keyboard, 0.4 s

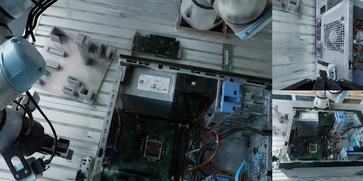R -158 723 132, 46 88 -9, 87 -47 -16, 0. Camera 896, 0 93 37, 100 0 0

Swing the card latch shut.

> d7 f12 s1 x1
